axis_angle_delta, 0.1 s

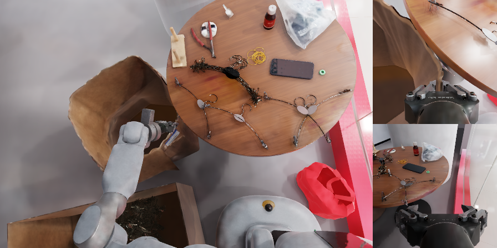R 295 -341 186, 77 23 -60, 29 -96 1, 102. L 470 443 -58, 40 -31 -86, -27 -94 21, 15. Camera 161 202 1040, 26 17 -95, 4 -99 -16

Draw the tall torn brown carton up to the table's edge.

left position: -0.1 0.2 0.0; rotation: 0.97 0.11 0.21 0.4; gripper: 3.0
